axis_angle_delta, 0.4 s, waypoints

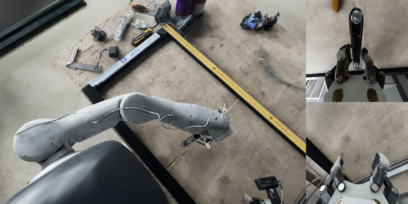R 420 -408 140, 21 32 -92, 83 -56 0, 90. L 454 -92 49, 0 0 -100, -20 -98 0, 28. Camera 207 -10 945, 21 22 -95, 73 -68 0

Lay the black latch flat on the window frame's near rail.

right position: 0.0 0.0 0.0; rotation: 0.88 0.01 0.47 0.8; gripper: 9.0
left position: -2.2 0.0 4.7; rotation: -0.04 -0.01 -1.00 6.0; gripper: 0.0
